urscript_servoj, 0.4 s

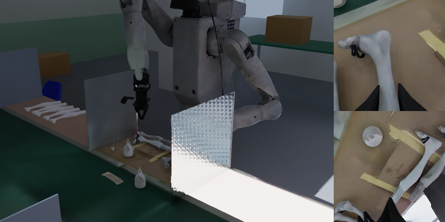R joints 48 -181 -25 116 109 14 -25, 428 -49 197, -2 -6 -100, -87 -50 5, 0. L joints -29 23 -6 -120 4 37 18, 401 171 34, 65 -39 -65, -52 -86 0, 22. Camera 1650 1199 868, -71 -62 -34, -66 75 0
servoj([0.8464, -3.1559, -0.4308, 2.0212, 1.9029, 0.2480, -0.4347]) # right
rq_move(255) # right
servoj([-0.5057, 0.3950, -0.1046, -2.1026, 0.0769, 0.6470, 0.3166]) # left
rq_move(192) # left

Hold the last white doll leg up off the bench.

servoj([-0.4855, 0.4461, -0.2143, -2.1757, -0.0180, 0.5969, 0.3164]) # left
rq_move(255) # left
